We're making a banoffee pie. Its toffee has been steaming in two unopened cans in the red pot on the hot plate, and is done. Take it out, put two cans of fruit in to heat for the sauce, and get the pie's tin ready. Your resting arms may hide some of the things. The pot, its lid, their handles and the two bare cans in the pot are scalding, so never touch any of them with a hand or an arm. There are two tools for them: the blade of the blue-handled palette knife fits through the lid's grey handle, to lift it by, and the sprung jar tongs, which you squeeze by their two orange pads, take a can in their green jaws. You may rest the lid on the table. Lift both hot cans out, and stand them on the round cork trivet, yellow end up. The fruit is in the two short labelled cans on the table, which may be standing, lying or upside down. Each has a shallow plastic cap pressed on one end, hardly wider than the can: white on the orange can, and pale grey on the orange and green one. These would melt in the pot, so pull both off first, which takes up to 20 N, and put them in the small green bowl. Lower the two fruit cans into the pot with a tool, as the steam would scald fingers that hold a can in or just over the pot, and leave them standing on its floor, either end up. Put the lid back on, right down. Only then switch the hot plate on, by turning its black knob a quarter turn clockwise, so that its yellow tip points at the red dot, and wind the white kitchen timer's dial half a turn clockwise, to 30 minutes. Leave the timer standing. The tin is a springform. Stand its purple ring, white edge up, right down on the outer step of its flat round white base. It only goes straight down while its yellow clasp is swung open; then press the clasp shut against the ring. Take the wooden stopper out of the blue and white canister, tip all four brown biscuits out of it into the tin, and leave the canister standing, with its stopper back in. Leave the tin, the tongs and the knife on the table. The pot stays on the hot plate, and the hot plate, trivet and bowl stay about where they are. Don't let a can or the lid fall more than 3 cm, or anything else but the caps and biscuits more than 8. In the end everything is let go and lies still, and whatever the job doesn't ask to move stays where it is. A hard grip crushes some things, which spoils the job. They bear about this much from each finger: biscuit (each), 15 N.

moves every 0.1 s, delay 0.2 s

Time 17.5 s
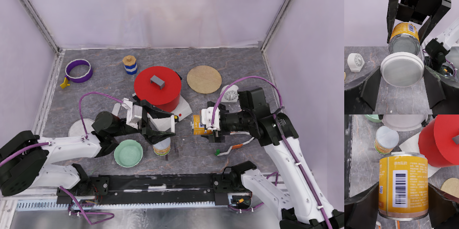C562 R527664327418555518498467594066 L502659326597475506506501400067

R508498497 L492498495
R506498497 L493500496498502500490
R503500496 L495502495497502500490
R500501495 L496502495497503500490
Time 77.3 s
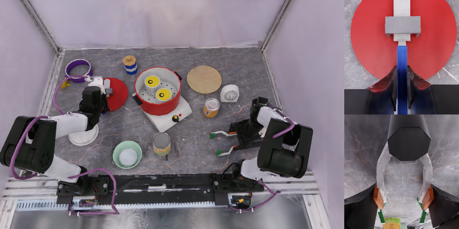C562 R571724333495600498519499402069 L422713381491557581599502510014

hold
hold
hold
hold
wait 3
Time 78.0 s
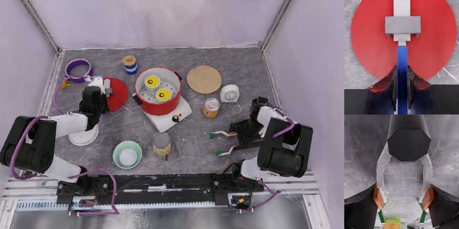C562 R571724333495600498519499402069 L422713381491557581599502510014

R500491498499500500500
R499482495497500501500
R497466500501497499500
R496454508506495498500
R492453518514490495500
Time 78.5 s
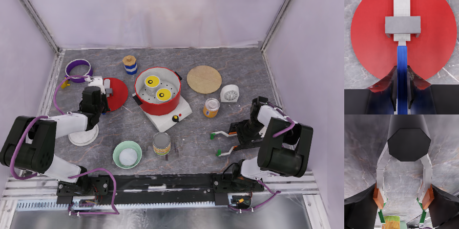C562 R570722333494600495518496402069 L422713381491557581599502510014

R487458524518486493500
R482465524519483492500
R482467526519483492500
R482464530521483491500
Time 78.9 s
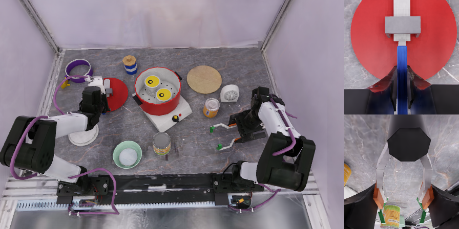C562 R567709338497600507528508404069 L422713381491557581599502510014

R483461533523483490500
R481458536525483490500
R480455538526483490500
R478452541527483490500
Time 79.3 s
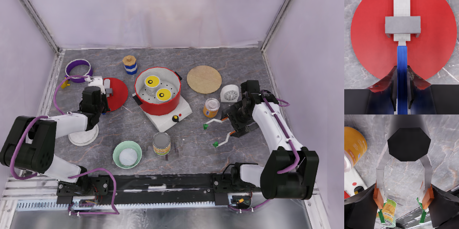C562 R560701343500598522546519413069 L422713381491557581599502510014

R477449543528482490500
R475447544529482491500
R474445544530482491500
R472443544531481491500
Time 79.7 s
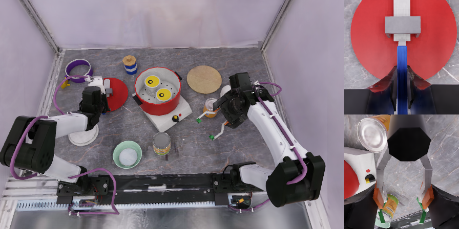C562 R551691351501592539562530428069 L422713381491557581599502510014

R470442545531481491500
R468442545531481492500
R467443546531482492500
R465444546531482492500
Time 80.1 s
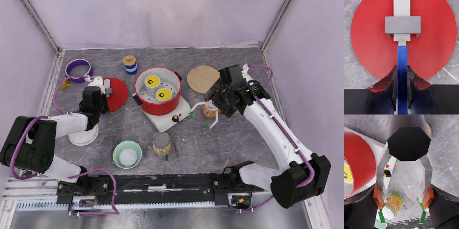C562 R542679359496582557577539449069 L422713381491557581599502510014

R463443545532481492500
R461442545533481493500
R460441544533481494500
R459441543534481495500
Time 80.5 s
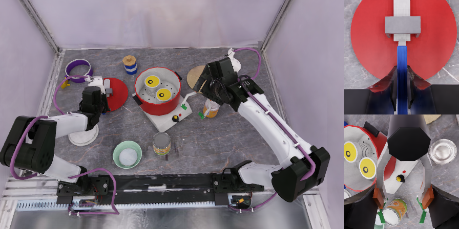C562 R531669367488571570587541473069 L422713381491557581599502510014

R458441542534481496500
R456443540535481496500
R455443539535481497500
R453445537536480497500
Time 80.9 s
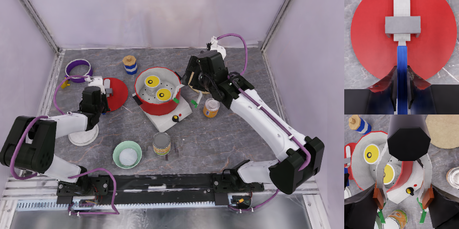C562 R520662375478558579592538498069 L422713381491557581599502510014

R452445535536480498500
R450448532537479499500
R449452529536478500500
R449458526536478500500
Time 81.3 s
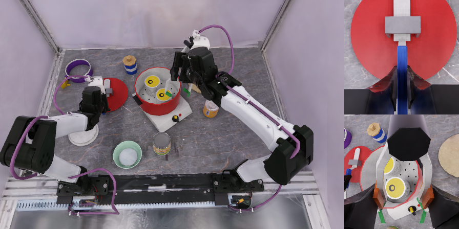C562 R508659383466544583593530522069 L422713381491557581599502510014

R451466523536478500500
R452477520535478499500
R453486517534478498500
R459491513529480499500
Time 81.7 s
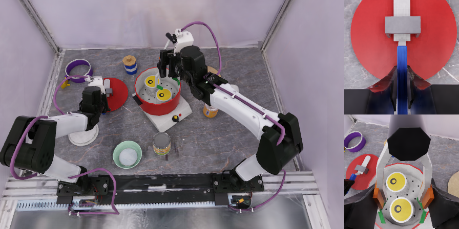C562 R495657390452528583588519545069 L422713381491557581599502510014

R465493510526483500500
R476483505521488503500
R485473502519492505500
R490465499516495506500
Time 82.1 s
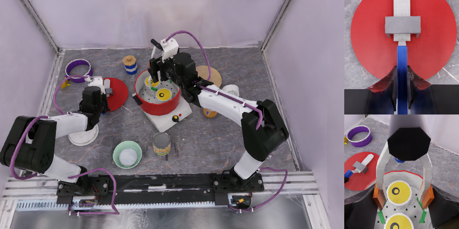C562 R485666395440521577579507560069 L422713381491557581599502510014

R493464499515496506500
R494468498513497506500
R494469498512497505500
R495471498511497505500
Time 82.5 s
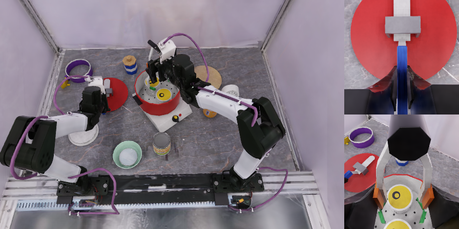C562 R483666395437517576577504563069 L422713381491557581599502510014

R497474498510498505500
R499477499508499505500
R501480500506500504500
R501482500504500504500
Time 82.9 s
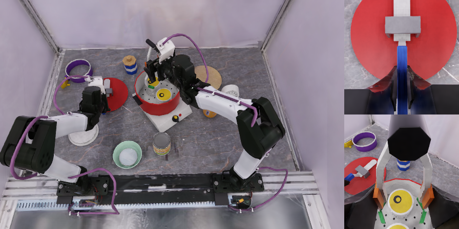C562 R482664395435512575576502565069 L422713381491557581599502510014

R501487500503500503500
R500494500
hold
R500505501
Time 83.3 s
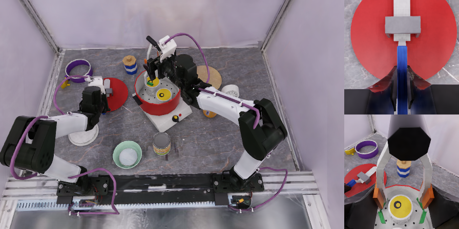C562 R482658395434505575575501566069 L422713381491557581599502510014

R500506501
R500506501
R500505501
R501506501
R500505501
R500505501
R500505501
R497510504
R494514508
R488523513499500499500
R483530517
R484527515
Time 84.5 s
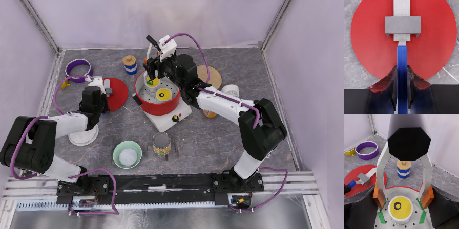C562 R481660395434505575575501566069 L422713381491557581599502510014

R487518512503500501500
R490506507505500503500
R493503505506500503500
R495511504505500503500
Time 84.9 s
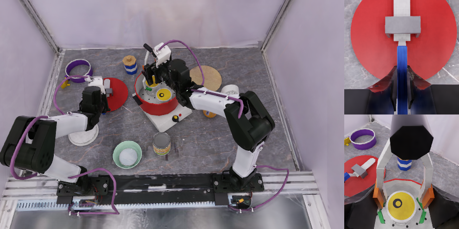C562 R478672398434511574575501566069 L422713381491557581599502510014

R496521502504500502500
R497521501
R498521501
R497515501
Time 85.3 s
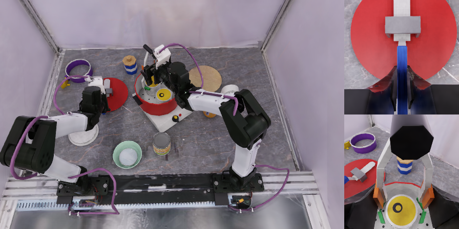C562 R477675399434507575575501566069 L422713381491557581599502510014

R497512501503500501500
R498513500
R498514500
R498513499
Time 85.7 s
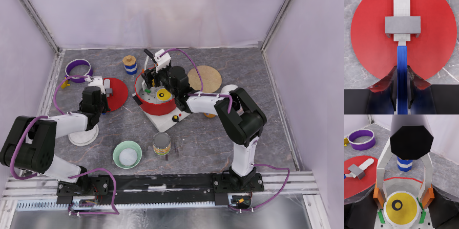C562 R477680399434507575575501566069 L422713381491557581599502510014

R498513500501500499500
R498514499
R498513499
R498511499
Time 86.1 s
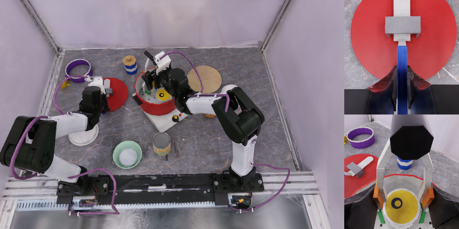C562 R477682399434507575575501566069 L422713381491557581599502510014

R498509500
R499506500
R499506500
R499505500
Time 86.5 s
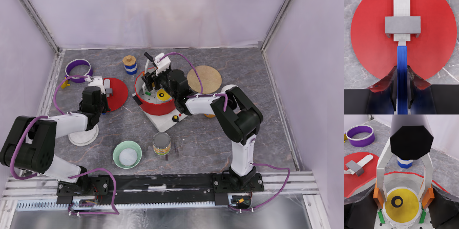C562 R477684399434507575575501566069 L422713381491557581599502510014

R499506500
R499506499
R499504499
hold
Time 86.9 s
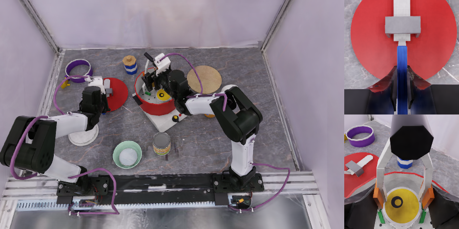C562 R477684399434507575575501566069 L422713381491557581599502510014

hold
R501498501
hold
hold
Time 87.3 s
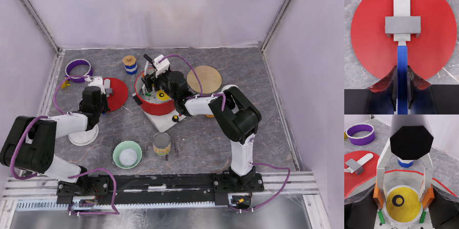C562 R476685399433507574574500567069 L422713381491557581599502510014

hold
R501500501499501500460
R501500501499501500460
R501500501499500500460
R500500501499500500460
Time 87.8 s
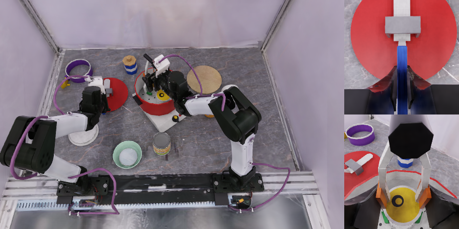C562 R477685399434507574575500567060 L422713381491557581599502510014

R500500501499500500460
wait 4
R500496500
R500492499498500499490
R500482499497500498490
R500471498497500498490
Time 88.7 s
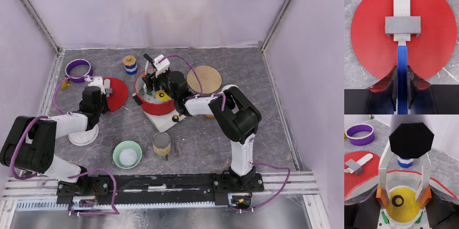C562 R476685399434507574575500567060 L422713381491557581599502510014

R502454498
R502436498
R501417499503500503490
R499418501507500506490
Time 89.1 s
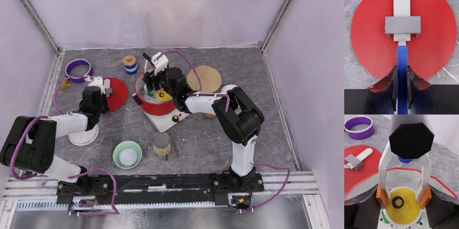C562 R477685398434517573575500567060 L422713381491557581599502510014

R498424502510500508490
R499418501511500509490
R498416502511500509490
R498419502512500510490
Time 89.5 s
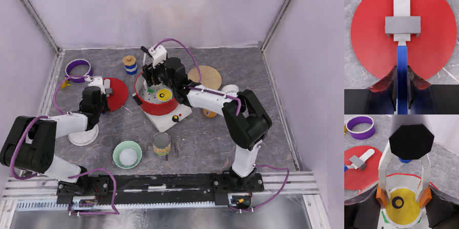C562 R477677398435522573574500567060 L422713381491557581599502510014

R498421502514500511490
R499415501515500512490
R499424501514500512490
R499427501514500512490
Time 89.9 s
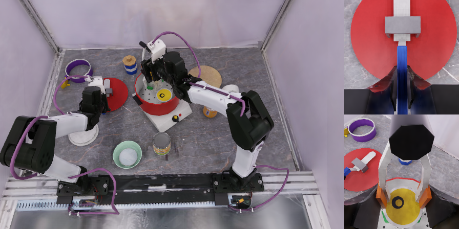C562 R477671398435523572574500567060 L422713381491557581599502510014

R499431500514500512490
R500434500514500511490
R500435500514500511490
R499434501514500512490
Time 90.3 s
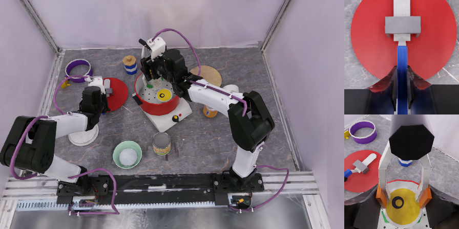C562 R476669398435523572574500567060 L422713381491557581599502510014

R499435501514500511490
R499446501512500510490
R499465501509500507490
R498488502505500504490
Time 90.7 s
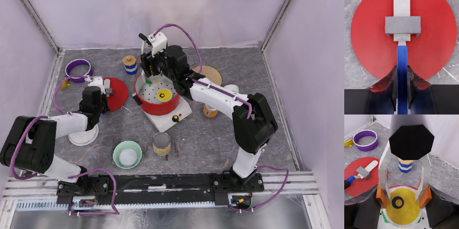C562 R476659398434516573574500567060 L422713381491557581599502510014

R497507503
R498515503
R498517503497500498490
R498517502497500498490
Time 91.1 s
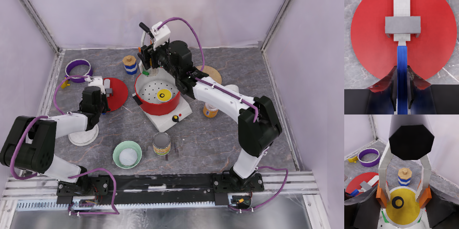C562 R476648398433505574574500567060 L422713381491557581599502510014

R498517502497500498490
R498517502497500498490
R499514502497500498490
R500510500
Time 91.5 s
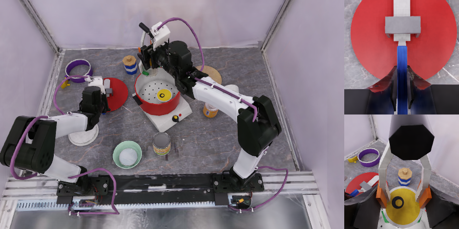C562 R476649399433505574574500567060 L422713381491557581599502510014

R501506499
R501503498
R501503498
hold
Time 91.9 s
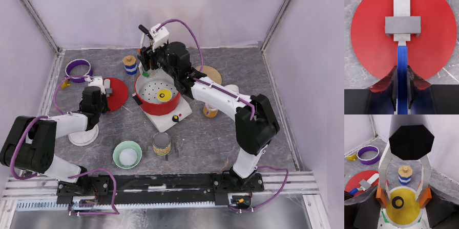C562 R476652399433507574574500567060 L422713381491557581599502510014

hold
hold
R501498499
hold
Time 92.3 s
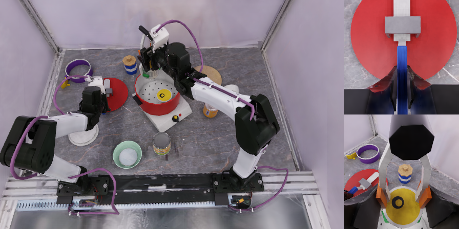C562 R476653399433508574574500567060 L422713381491557581599502510014

hold
R500498499
R500498499
R500498499
R500497500
R500496500
R501496500
